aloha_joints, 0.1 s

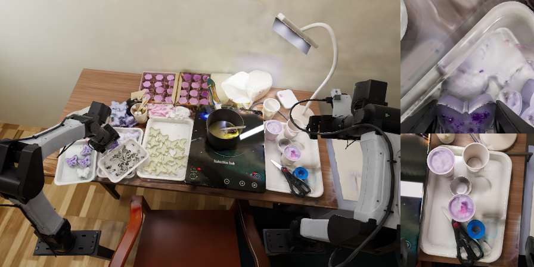R joints -13 77 98 -83 -6 -11, 278 -445 301, 47 -1 -88, -2 -100 0, 98. L joints -14 105 69 -39 -1 -60, 374 303 41, 26 -6 -96, 68 -70 23, 47. Camera -119 -38 916, 53 -3 -85, -1 -100 3
[-0.252, 1.833, 1.205, -0.675, -0.011, -1.045, 0.48, -0.226, 1.349, 1.717, -1.454, -0.102, -0.184, 1.00]

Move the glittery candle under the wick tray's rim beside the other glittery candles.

[-0.225, 1.841, 1.211, -0.648, -0.005, -1.016, 0.37, -0.226, 1.349, 1.717, -1.454, -0.102, -0.184, 1.00]
